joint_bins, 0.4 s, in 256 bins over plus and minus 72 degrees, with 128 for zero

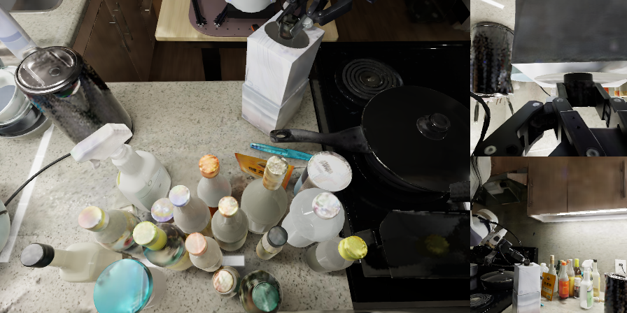R joints 62 -14 -34 -144 -77 113 126, 503 45 276, 52 -66 -54, 78 63 -2, 33. Camera 936 -54 592, -45 0 -90, 0 100 0

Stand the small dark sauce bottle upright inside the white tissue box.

128 128 128 128 128 128 128 0
